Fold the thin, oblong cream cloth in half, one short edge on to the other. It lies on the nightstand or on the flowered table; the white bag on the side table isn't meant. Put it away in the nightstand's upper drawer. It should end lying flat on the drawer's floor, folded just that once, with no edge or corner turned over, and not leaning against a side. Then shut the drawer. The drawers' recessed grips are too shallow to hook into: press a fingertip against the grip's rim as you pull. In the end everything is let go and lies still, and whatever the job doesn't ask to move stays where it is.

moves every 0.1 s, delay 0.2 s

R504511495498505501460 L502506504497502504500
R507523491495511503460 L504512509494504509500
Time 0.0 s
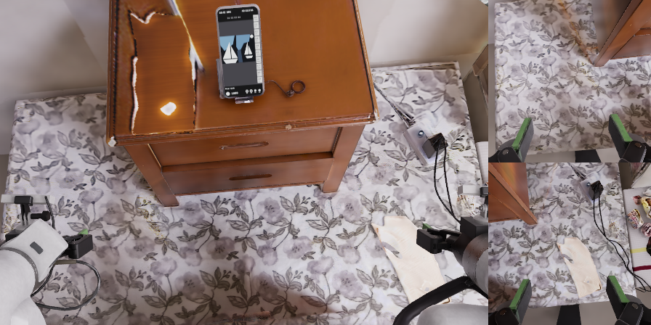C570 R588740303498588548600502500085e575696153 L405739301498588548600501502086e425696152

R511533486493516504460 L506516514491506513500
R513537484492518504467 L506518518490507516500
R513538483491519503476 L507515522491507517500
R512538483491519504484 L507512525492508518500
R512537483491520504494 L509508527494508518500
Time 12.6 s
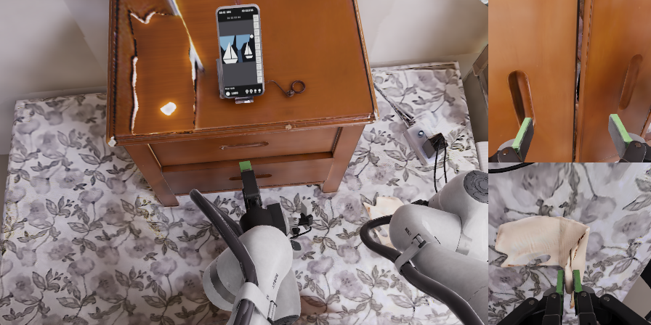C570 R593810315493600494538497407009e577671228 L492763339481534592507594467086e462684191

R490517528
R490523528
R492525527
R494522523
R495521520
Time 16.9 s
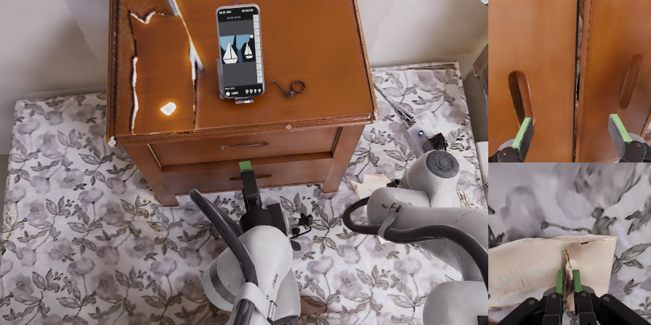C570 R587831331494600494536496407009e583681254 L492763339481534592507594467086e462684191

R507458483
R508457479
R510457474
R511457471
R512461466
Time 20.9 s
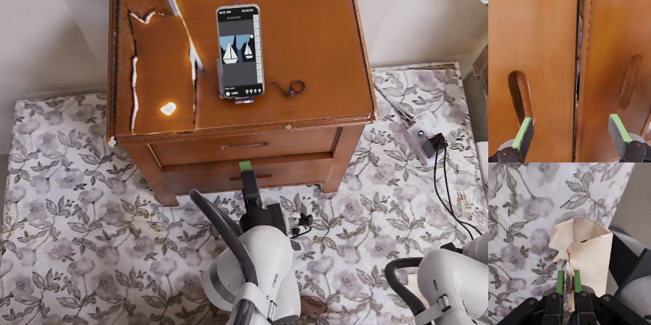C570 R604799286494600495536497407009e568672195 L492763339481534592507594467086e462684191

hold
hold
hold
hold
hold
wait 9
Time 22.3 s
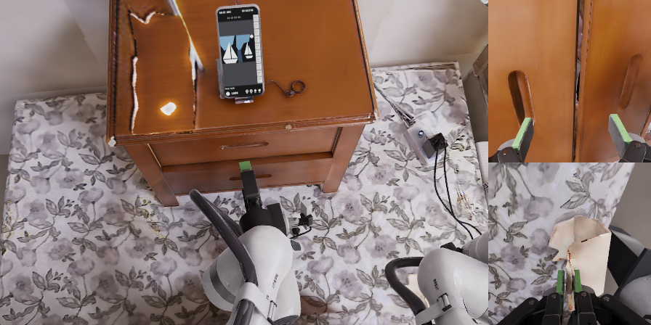C570 R604799285494600494536497407009e569672196 L492763339481534592507594467086e462684191

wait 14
R500511500
R501522499
R501532499
R501539500
R499540503
R497539506
R495535511
R493532515
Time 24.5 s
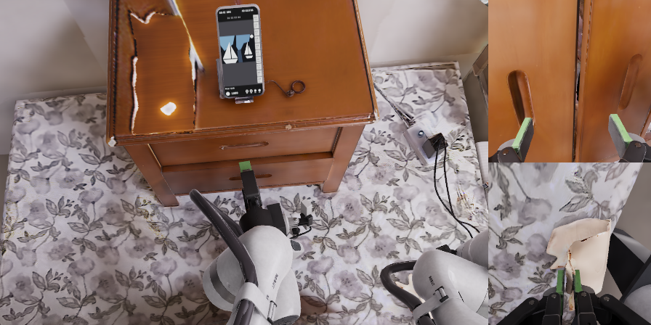C570 R604809286494600493537496407009e572670205 L492763339481534592507594467086e462685191

R492529519
R491527522
R490525527501502501491
R489524529501503502491
R488521534501503502491
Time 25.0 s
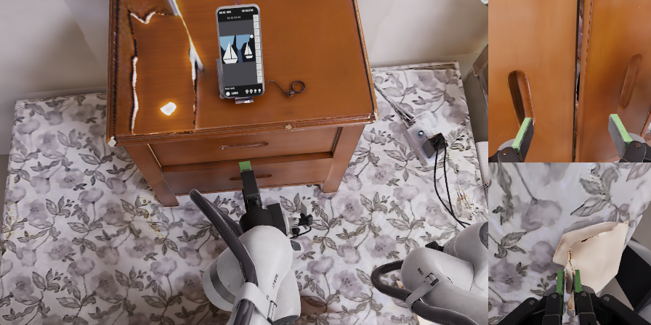C570 R602819291495600493538495408009e577670219 L492763339481534592507594467086e462685191

R487519536501503501491
R487515539
R486512540
R486511540
R488510537
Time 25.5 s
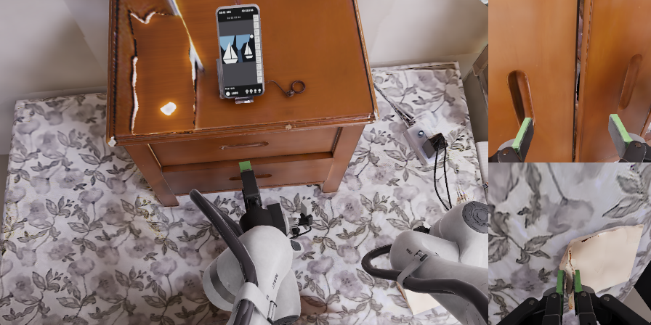C570 R597824302495600492537495407009e580672232 L492763339481534592507594467086e462685191

R492509528
R494512522
R496513517
R497514515
R499511512
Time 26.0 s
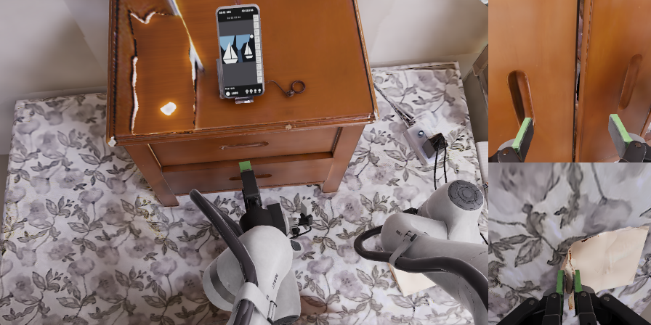C570 R593826312494600492537495407009e581675241 L492763339481534592507594467086e462685191

R500511510
R500510509
R500511508
R500511508
R500512508
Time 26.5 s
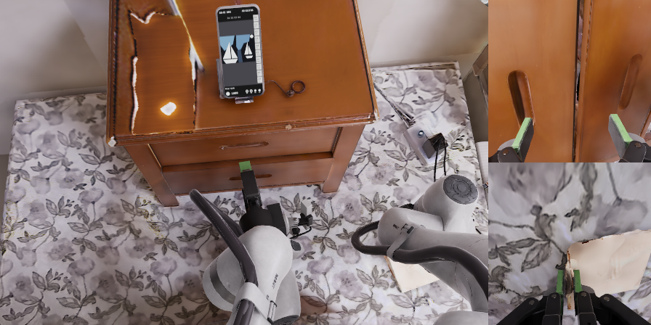C570 R592829315494599492537495407009e582677245 L492763339481534592507594467086e462685191

R500511508
R501508506
R501506505
R502504504
R502503504
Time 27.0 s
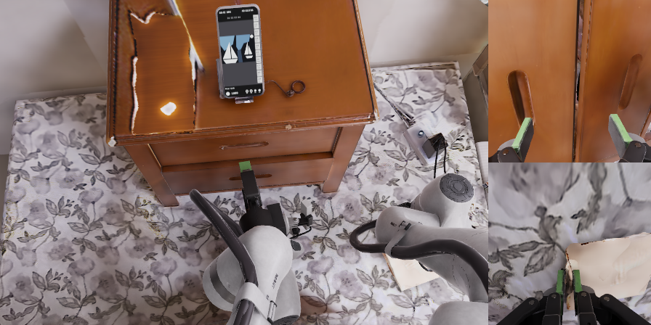C570 R592832316494599492537494407009e583678248 L492763339481534592507594467086e462685191

R502502503
R502502502
R502502501
R501501499
R501501499
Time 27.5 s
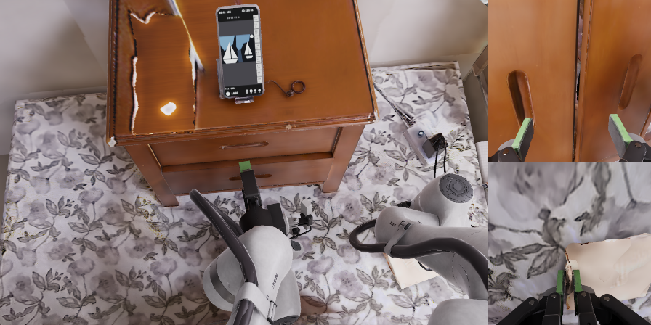C570 R592832318494600493536496407009e583678249 L492763339481534592507594467086e462685191

R501500498
R501500498
R501499498
R501499498
R501499498
R501499498
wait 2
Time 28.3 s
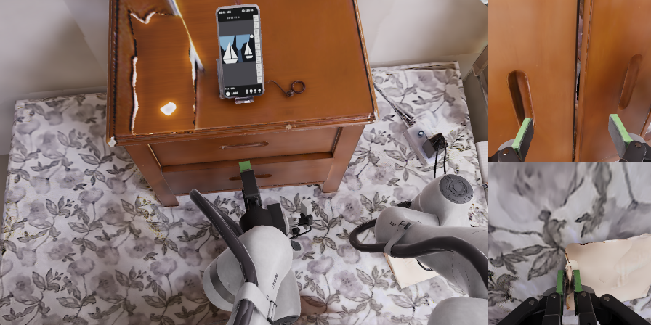C570 R592833317494600493535496406009e583678249 L492763339481534592507594467086e462685191

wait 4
R500499500501499500531
R500499500501499500531
R500499500500499500529
R500498500500499500521
R500498500500499500513
hold
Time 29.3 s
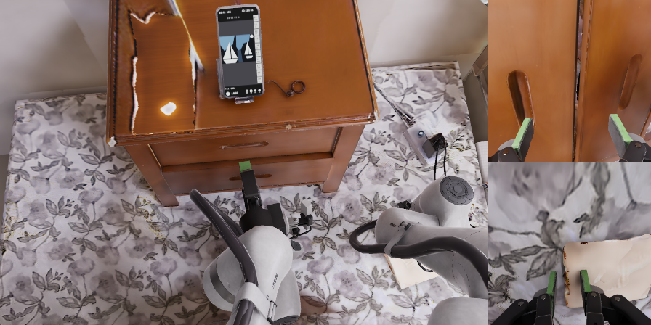C570 R592833317494600494536496407035e583678249 L492763339481534592507594467086e462685191

hold
hold
hold
hold
hold
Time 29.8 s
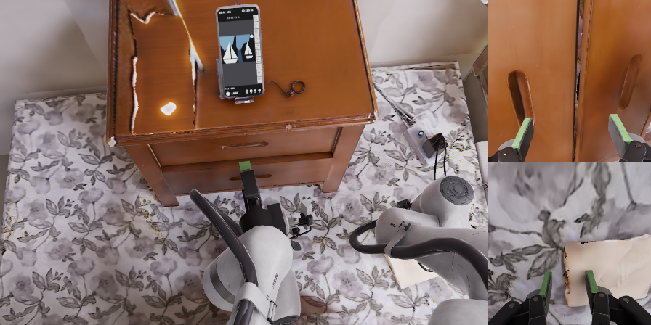C570 R592832317494600494536497407040e583678248 L492763339481534592507594467086e462685191

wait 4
R500490498
R499480497
R498478493500490500500
R497479488501479500500
R496485483502468500500
R494490479502461500500
R493494477502458499500
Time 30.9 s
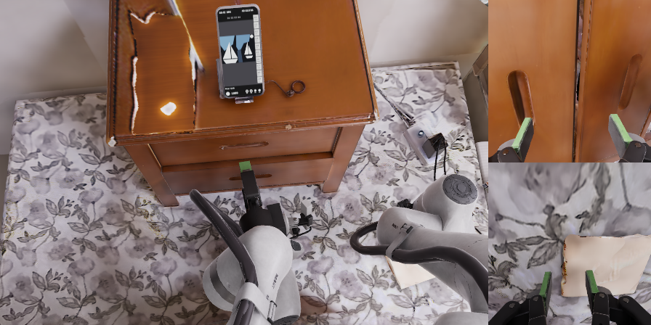C570 R592827316495600495551498414040e581676243 L492763339481534592507594467086e462685191

R494495477503456499500
R495495478503455499500
R496495479504455498500
R497495481505455498500
R497495481506455498500
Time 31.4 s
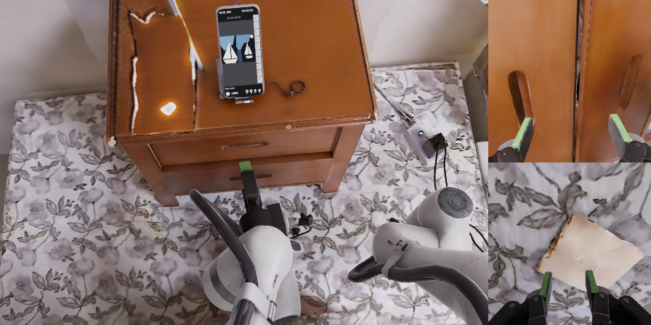C570 R589826307496600493588500453040e579673236 L492763339481534592507594467086e462685191

R496495481506455498500
R495495481506454498500
R494495482506454498500
R494494483506454499500
R496495489506468499500
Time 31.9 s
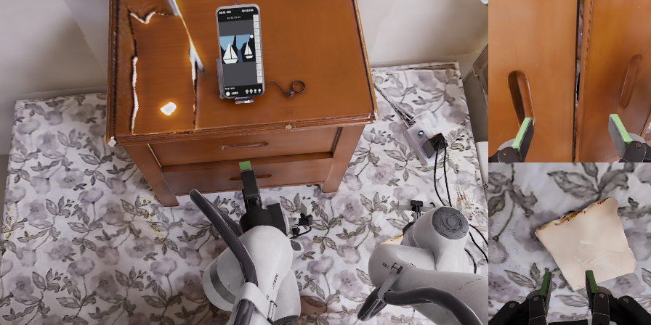C570 R587825298499600495600502508040e577671228 L492763339481534592507594467086e462685191

R499495496505481499500
R500496502504491499500
R501497505504496499500
R501498506503498499500
R501498506503499499500
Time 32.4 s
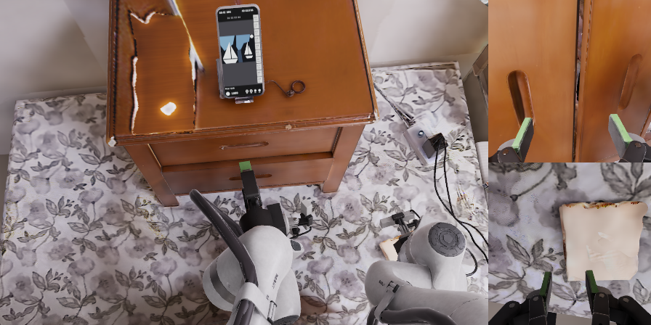C570 R585824294499600497594501535040e575670223 L492763339481534592507594467086e462685191

R500499505
R500499503
hold
hold
hold
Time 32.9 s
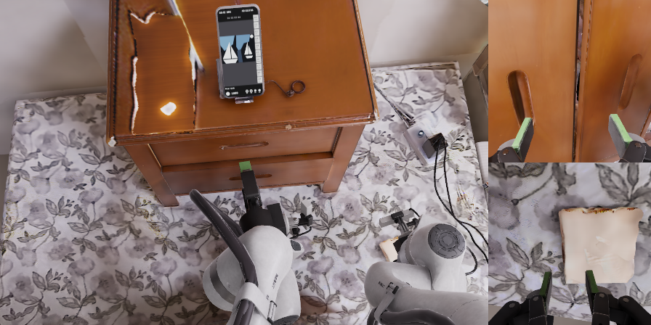C570 R585824296500600500593500536040e576670223 L492763339481534592507594467086e462685191

hold
hold
R499510500500499500500
R498519499
R498524499500497500500
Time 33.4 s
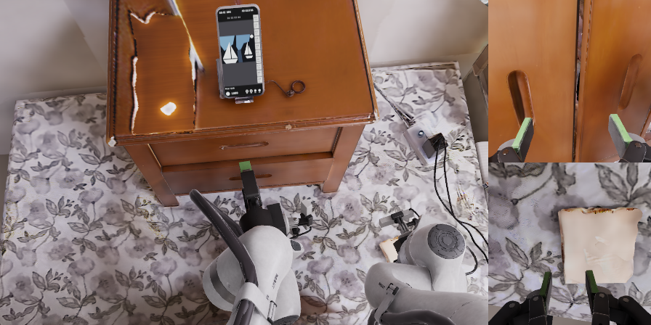C570 R586824296500600501593499536040e576670224 L492763339481534592507594467086e462685191

R497527499
R498526500
R498522501
R499520502
R500518503
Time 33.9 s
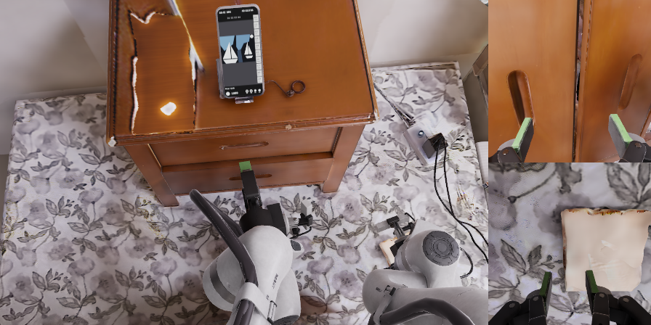C570 R585830295501600502592498539040e577671230 L492763339481534592507594467086e462685191

R500515504
R501515504
R501515505
R501515505
R500513506
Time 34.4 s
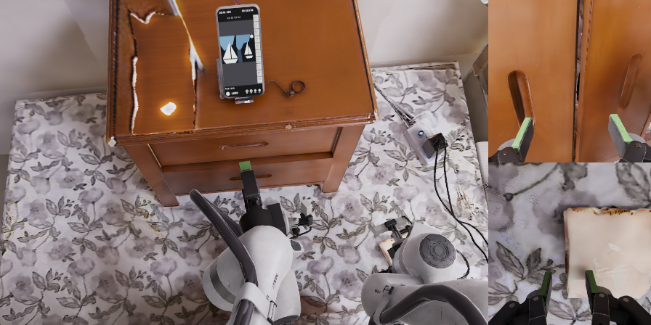C570 R585833294501600502592498539040e578673235 L492763339481534592507594467086e462685191

R500511506
R500509506
R500507506
R500507506
R500507506
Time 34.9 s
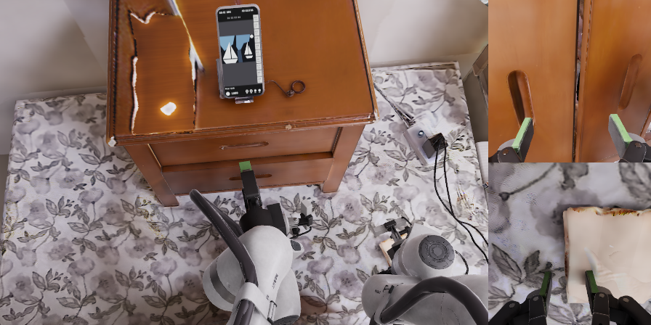C570 R585835294501600502592499539040e579674238 L492763339481534592507594467086e462685191

R500506505
R500505503
R500505501
R500504500
R500503499
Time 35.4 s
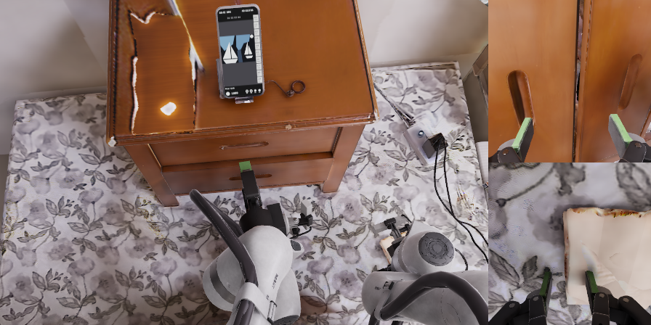C570 R585836295501600501592499539040e579674239 L492763339481534592507594467086e462685191

R500503499
R500503499
R500503499
R500503499
R500503498
R500503498
R500503498
R500503498
R500503498499499500460 L499499510
R500503498499499500460 L499499521
R499503498498499500463 L499498526
R496504495498499500472 L501497529499501500500
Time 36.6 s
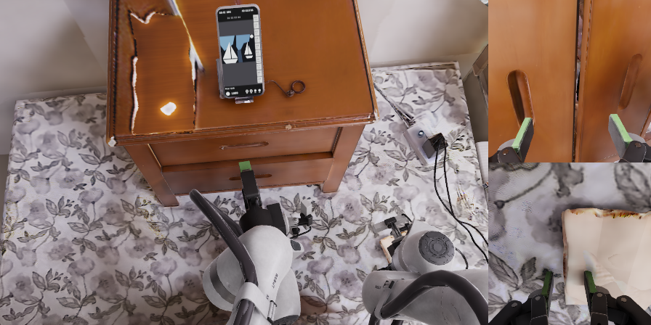C570 R586836296501600502592498538028e579674240 L491763340480534592507594467086e463685192

R498506493497500500479 L504497526
R500506493497500500489 L506497523499503499500
R502494494497500501490 L506498521499503499500
R503482494498500501490 L506498520499503498500
R505468495 L506498516499502497500
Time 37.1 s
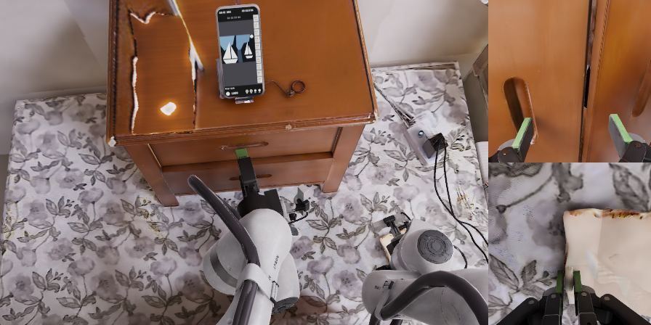C570 R585835297501600502592498539010e579674238 L490763348479534592506594467086e466686198

R507456496 L507498512499502497500
R509446498 L507497508499502497500
R510443498 L507497506499503497500
R510447496 L507497506499503498500
R509454494 L506497506499502498500
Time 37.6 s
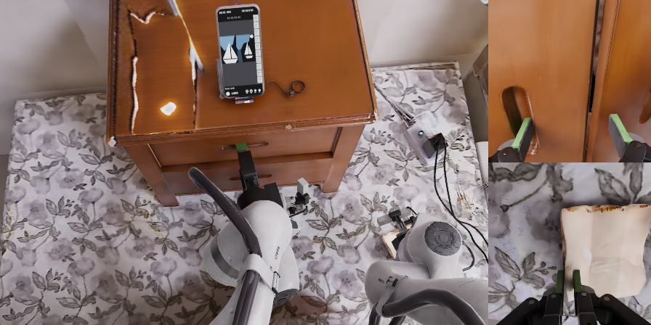C570 R587825299501600500592499538009e577671228 L490763350479534592506594467086e467686200

R508462493 L505498506
R507469493 L503499504
R506474493 L502499504
R505478493 L500498504
R504481493 L500498504
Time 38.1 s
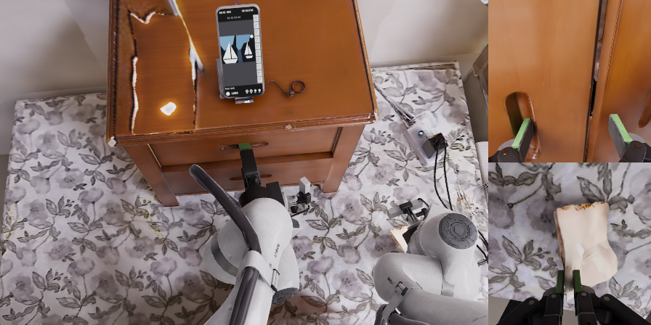C570 R590814300502600501592498538009e575670214 L492763350481535592507594466086e466685201

R503482494 L499498504
R503482494 L499498504
R503482494 L499498504
R502484493 L499498504
R502487493 L499498504
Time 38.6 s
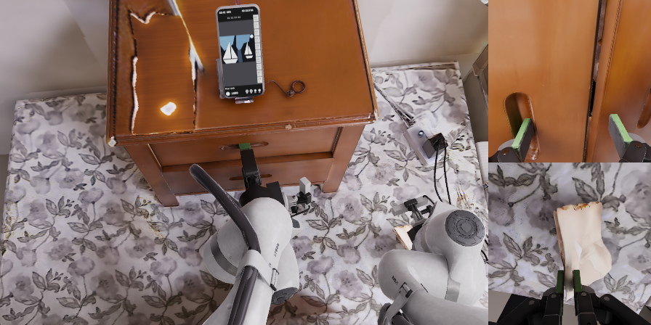C570 R591810300502600501593498538009e574670210 L492763350481535592507594466086e466684202

R501490492 L499498504
R500491492 L499498504
R500492492 L499498504
R500492492 L499498504
R500492494 L499498504
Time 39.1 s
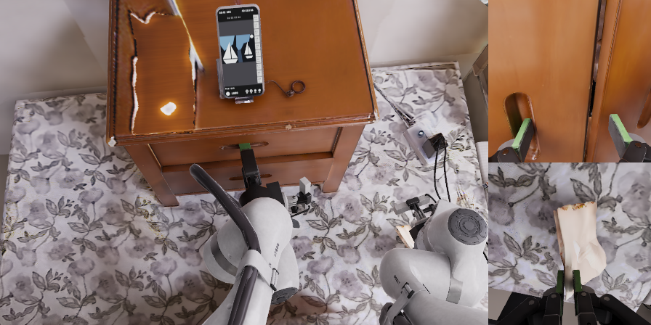C570 R592808300502600501592498538009e574670208 L492763350481535592507594466086e466684202

R499494495 L499498504
R498497497 L499498504
R498500497 L499498504
R498503498 L499498504
R499504498 L499498504
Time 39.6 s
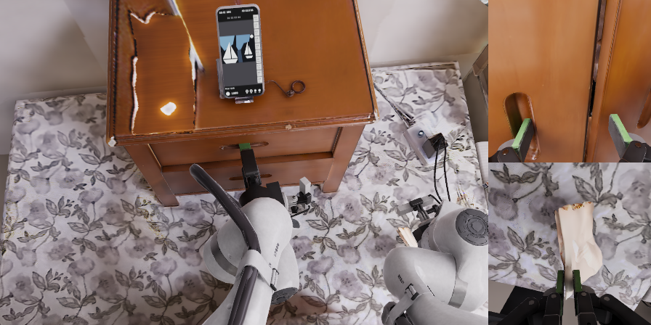C570 R592806299500600501592500539009e573670205 L492763350481535592507594466086e466684202

R500503499 L499498504
L499498504
L499498504
R500501502 L499498504
R500501502 L499498504
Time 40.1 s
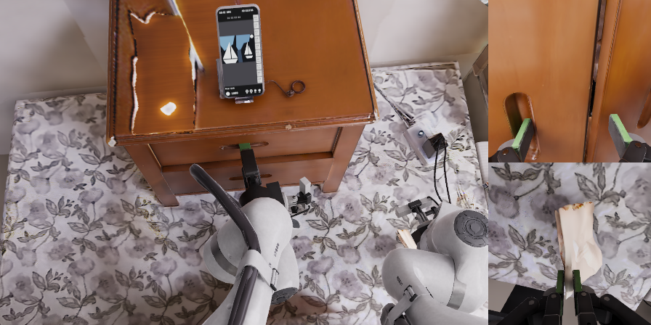C570 R592806298500600500592500539009e573670205 L492763350481535592507594466086e466684202

R500501502 L499498504
R500501502 L499498504
R500501502 L499498504
R500501502 L499498504
L499498504
L499498504
L499498504
L499498504
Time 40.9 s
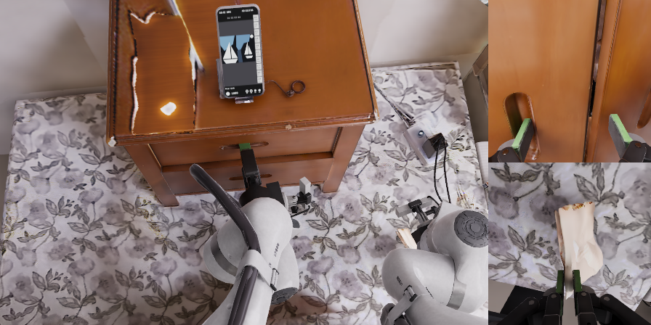C570 R592806298500600501592500539009e573670205 L492763350481535592507594466086e466684202

L499498504
L499498504
L499498504
L499498504
L499498504
L499498504
R500484504500501500491 L499499503
R500470507500503500491 L499501502
R500466507 L499502502
R499456506499503500491 L499503501
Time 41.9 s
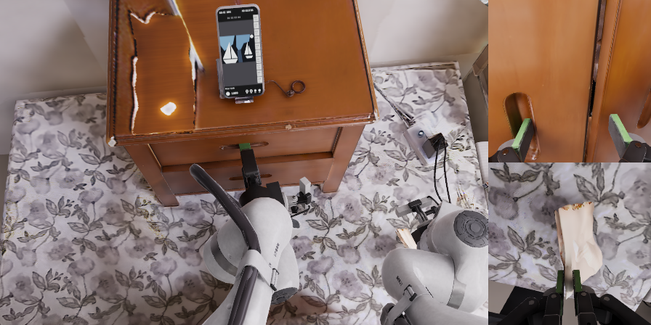C570 R592805299500600501592499538009e572670204 L492763350481535592507594466086e466684202

R499451505498504500491 L499505500
R498456503498503500491 L499504500
R499453504498504500491 L499505500
R499452503498504500491 L499507500
R499458502498504500490 L498507500
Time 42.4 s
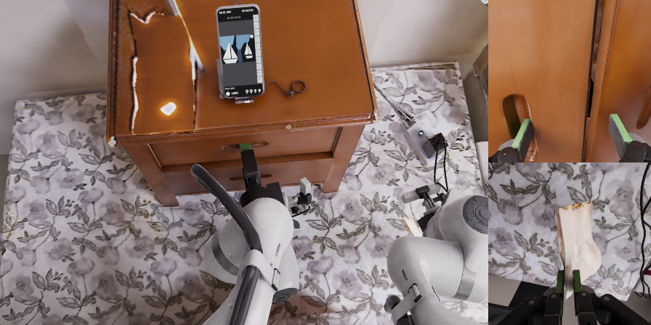C570 R592792303501600502594499535009e571671198 L492764350481535592507594466086e466685202

R499455503498504500491 L498509500
R499453503498504500491 L498511500
R500458502498504500491 L498511499
R500455502498504500491 L498515498
R500453502498504500491 L498518496
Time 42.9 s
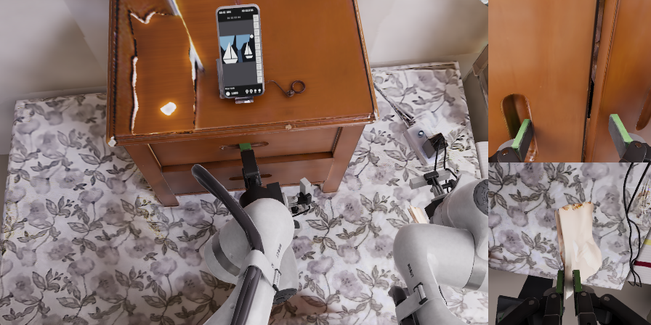C570 R592777306501600502595498531009e570673193 L492764351482534592507594466086e466685202

R500458501497504500491 L499519495
R501455502497504500491 L499522490
R501453503497504500491 L499525485
R502459502497504500491 L500525484
R501456502497504500491 L500527477
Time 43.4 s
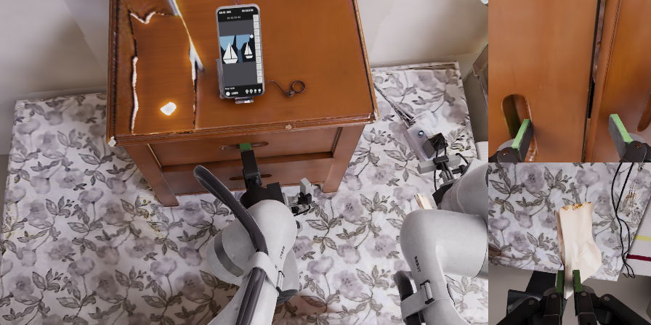C570 R591763309501600502596498527009e569673191 L492764351481533593507594468086e467685202

R501453502497505500491 L501528470
R501460501497504500491 L501528469
R501457502497504500491 L502528458
R500455503497505501491 L503529450497501500500
R500462502497504501491 L503529451496501500500
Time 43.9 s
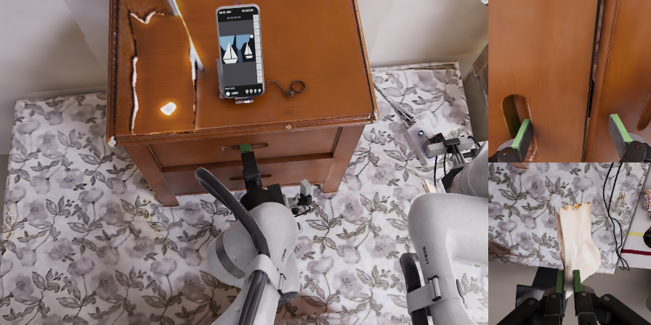C570 R591749312501600503597498524009e569673191 L492764349481532593507595469086e467685200

R499459503497505501491 L503529449496500500500
R498457503496505501491 L503529449496500500500
R498463503496504501491 L502529453495500500500
R496460504496504501491 L502529451495500500500
R495457504496505500491 L502529449494500500500
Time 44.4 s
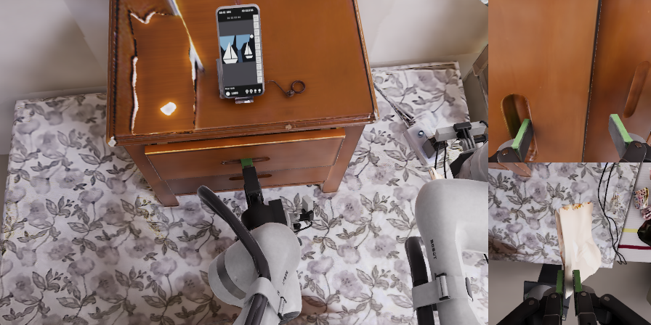C570 R589735314501600503598498519009e569673193 L493763341481530593507595471086e464685193

R496460503496505500491 L502529451494501501500
R494456503497505501491 L502529449494501501500
R493453503496505501491 L502529447494501501500
R494459502496504501491 L501529450493501501500
R491458502496505501491 L501529447493501501500
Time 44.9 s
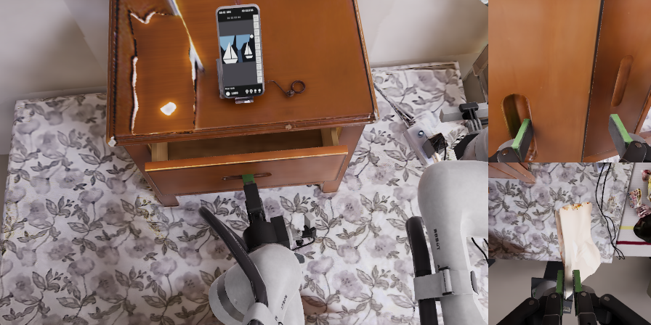C570 R586722316501600503599498515009e569672196 L494763332481530594509595471086e460685185

R488457502496505501491 L501529445493501501500e478504467
R490465501496505501491 L501530451493501501500
R485464501497505501491 L501530449493502502500
R481463500497505501491 L501530446493502502500
R474464499497505501491 L501529442493502501500
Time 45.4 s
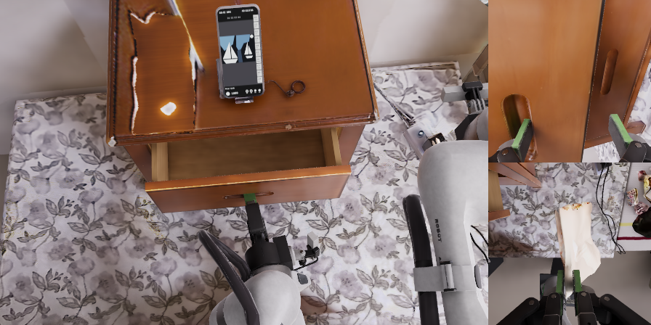C570 R581709317501600503599499511009e570671201 L495763322480529593509596472086e454686177

R469465498497504500491 L502529438493502501500
R464471497496503500491 L502529437493502501500
R461476496496503500491 L501529438493502501500
R459483495496502501491 L501529441492502501500
R457488494496502501491 L501530444492503501500
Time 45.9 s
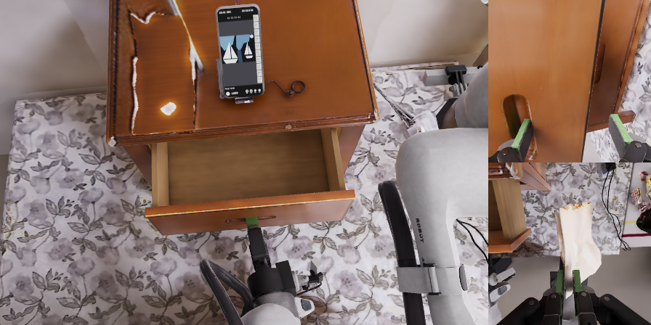C570 R568699318501600503600498508009e569671204 L496763308479529594508596472086e445687169

R470491494497502501491 L499530454492503501500
R470494493497502500491 L499530457492503501500
R467495492497502500491 L499529458492502501500
R471496492497502500491 L498529462491502500500
R467496491497502500491 L498528463491502500500
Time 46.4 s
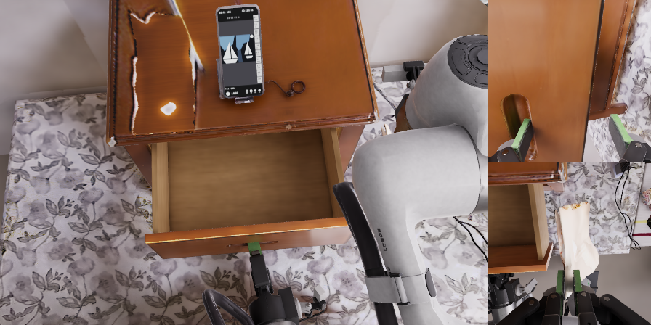C570 R553697318501600503600499508009e568670206 L496763297480528594508596473086e436688163

R466496492497502500491 L498527464491502500500
R470496493497501500491 L498526466491502501500
R472496494497501500491 L497522472492502501500
R476496494497502500491 L496519477492502501500
R479495495497502500491 L496516481492502501500e481494504
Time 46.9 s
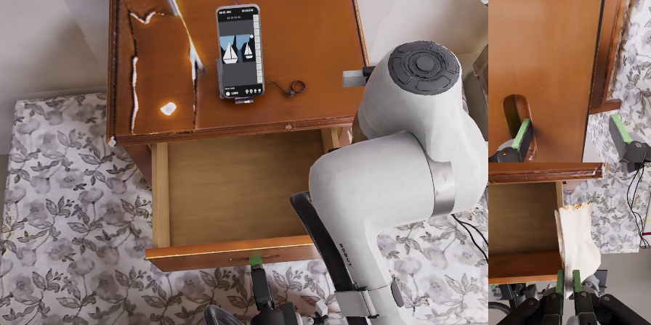C570 R539698317501600502600499508009e567670207 L497762291480529594508596472086e431688161

R482495495497502500491 L496514484492501501500e482494505
R486495496 L495512485493501501500
R492494496 L494512487494500501500
R497494497 L493509489494500501500
R501494497 L492506490495500501500
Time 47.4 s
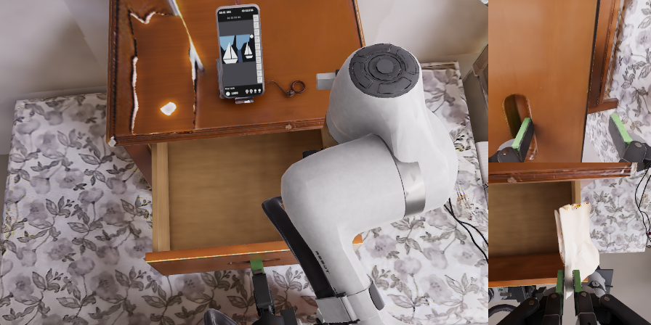C570 R531699316501600502600499508009e567670209 L498762289482531593508595470086e428688162

R502494496 L492503490495500501500
R503494496 L491500492496499501500
R503494495 L490497493496499501500
R503495496 L489498494497498501500e485498501
R502497498 L489499494497498501500
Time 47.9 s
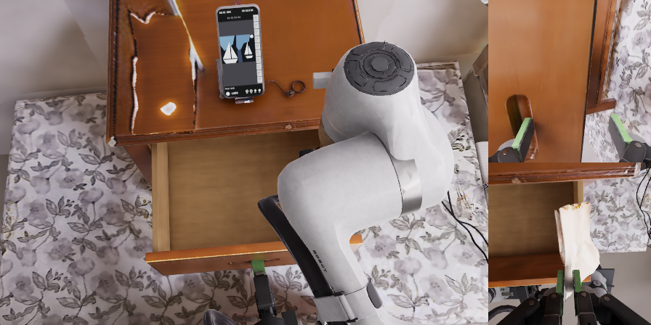C570 R531698316501600501600499507009e567670210 L499762288483533593507595468086e426687162

R502499499 L489501494497498501500
L489502494497498502500
L489502495498498502500
L489502495498498502500
L490502495498498502500
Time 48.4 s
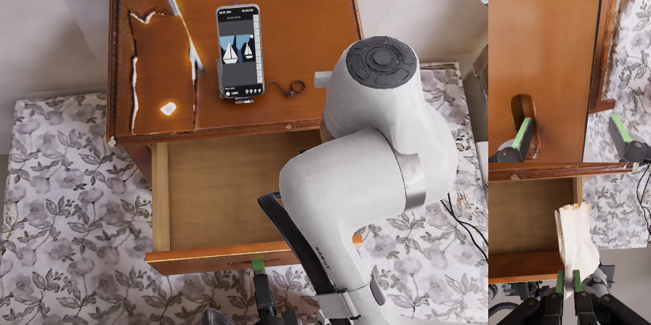C570 R531697315501600499600499506009e567670211 L498761288483534593508594467086e425687163

L492502496
L495501497
L497500499
hold
hold
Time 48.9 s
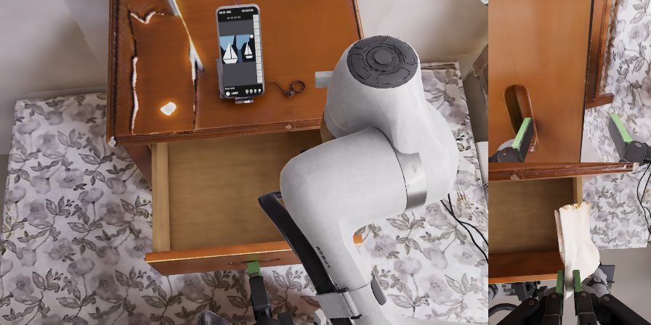C570 R531697315501600499600499506009e567670211 L496762286481535592507594465086e423686163

L500498501
L501498501
L501498501
L501498501
L501498501
L501498501
L501498501
R486503499
R472505497
R458508496
R463508499
R461510502
